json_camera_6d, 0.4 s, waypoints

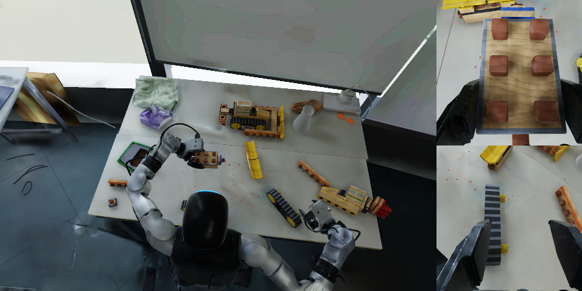R 323 220 961, -33 -39 86, 83 -55 7, 52. L -63 56 1084, 72 39 58, -5 85 -52, 63. Camera 1107, 0 -51 -86
{"right": {"position": [0.323, 0.220, 0.961], "rotation": [-0.440, -0.740, -0.508, 0.834, -0.547, 0.074], "gripper": 0.052}, "left": {"position": [-0.063, 0.056, 1.084], "rotation": [0.696, -0.342, -0.632, -0.049, 0.855, -0.517], "gripper": 0.063}}

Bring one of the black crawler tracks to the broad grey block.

{"right": {"position": [0.261, 0.237, 0.961], "rotation": [-0.284, -0.794, -0.537, 0.817, -0.494, 0.299], "gripper": 0.052}, "left": {"position": [-0.063, 0.057, 1.084], "rotation": [0.695, -0.342, -0.632, -0.050, 0.854, -0.517], "gripper": 0.023}}
